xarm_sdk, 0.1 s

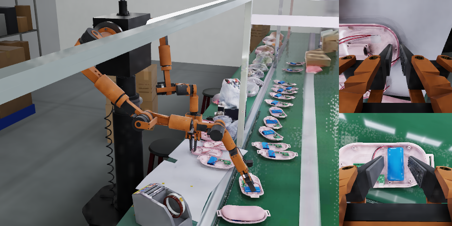R 692 -217 17, 47 12 -87, 27 -96 0, 46. L 345 61 26, 1 0 -100, -100 7 -1, 14. Base. Camera 819 -1740 903, -30 89 -34, 95 32 0
right.set_servo_cartesian([691.6, -216.6, 17.2, 179.7, -29.1, 15.5])
right.set_gripper_position(541)
left.set_servo_cartesian([345.0, 61.5, 25.6, -179.6, -0.2, -94.0])
left.set_gripper_position(160)
base.move(0.0, 0.0, 0.0)

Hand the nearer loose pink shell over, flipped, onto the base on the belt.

right.set_servo_cartesian([688.4, -215.5, 24.0, 179.8, -28.6, 15.6])
right.set_gripper_position(568)
left.set_servo_cartesian([342.1, 63.0, 28.6, -180.0, -0.1, -94.1])
left.set_gripper_position(0)
